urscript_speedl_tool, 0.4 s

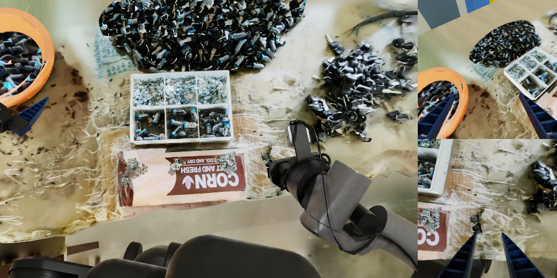R 183 881 135, -8 92 39, 98 0 20, 39. L -363 701 252, 42 61 67, 84 1 -54, 101. Camera 942, 0 98 21, 100 0 0

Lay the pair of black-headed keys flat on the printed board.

speedl(in_tool([0.007, -0.030, 0.016, 0.02, -0.07, -0.01]), a=5) # right
rq_move(160) # right
speedl(in_tool([0.000, 0.000, 0.000, 0.00, 0.00, 0.00]), a=5) # left
rq_move(0) # left
